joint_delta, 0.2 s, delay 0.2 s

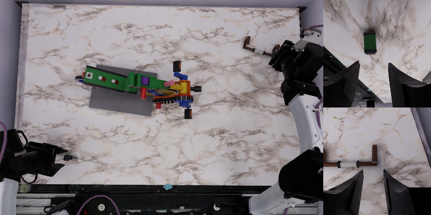R joints -14 124 91 -4 2 1, 560 -445 71, 76 -23 -60, -29 -96 0, 35. L joints 24 77 51 -61 5 -53, 191 345 71, 5 -5 -100, 97 -22 6, 44. Camera 301 0 853, 8 -1 -100, 0 -100 1

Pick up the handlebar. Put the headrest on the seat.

R499496498501495501499 L506524521477478508499
